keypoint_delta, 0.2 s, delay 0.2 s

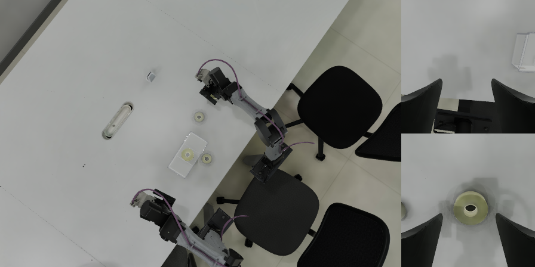R 67 1417 347, -40 88 27, 56 0 83, 82. L -177 1279 -188, -42 87 24, 50 0 86, 75. Camera 1466, 0 100 10, 100 0 0

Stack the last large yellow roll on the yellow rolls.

R502515502504500506495500493 L500500500502500504498500496
